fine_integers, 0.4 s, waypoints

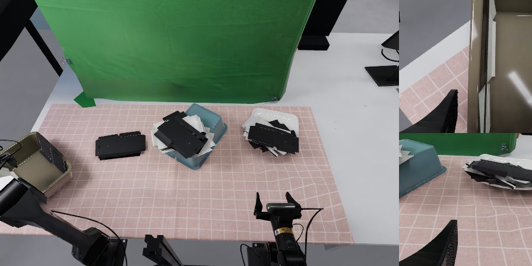R 174 -294 147, 95 1 -30, 2 -100 4, 100. L 230 707 148, 19 22 -96, 80 -59 2, 99. Camera -101 -39 941, 56 1 -83, 2 -100 0
17435,-29384,14655,25230,659,18441,9980,22984,70742,14836,-26735,-13525,-4085,9938

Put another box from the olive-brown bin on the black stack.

17436,-29386,14660,25228,660,18441,9980,23669,71872,11768,-26677,-13340,-4229,6547
